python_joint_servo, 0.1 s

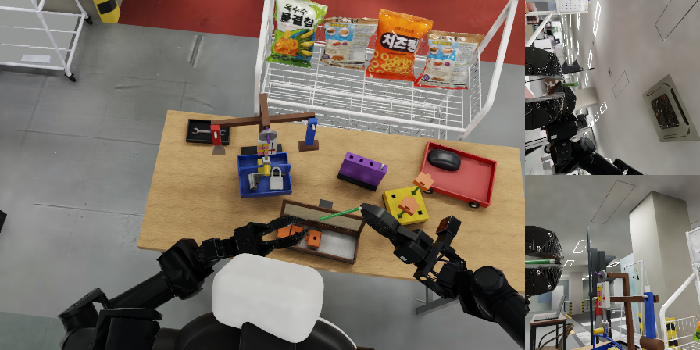R joints 84 -85 -50 -115 -145 31 50, 370 -208 300, 53 83 19, 3 20 -98, 7. L joints -8 39 -51 -106 25 -38 -21, 316 -68 292, 25 -88 41, -91 -36 -21, 21. Camera -8 16 1328, 39 2 -92, 9 -100 2
right.servo_j([1.474, -1.485, -0.872, -2.006, -2.523, 0.534, 0.873])
right.gripper.move(0.007)
left.servo_j([-0.145, 0.679, -0.885, -1.848, 0.434, -0.666, -0.369])
left.gripper.move(0.021)

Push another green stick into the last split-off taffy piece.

right.servo_j([1.474, -1.485, -0.872, -2.005, -2.523, 0.534, 0.872])
right.gripper.move(0.000)
left.servo_j([-0.158, 0.658, -0.887, -1.847, 0.429, -0.641, -0.365])
left.gripper.move(0.022)
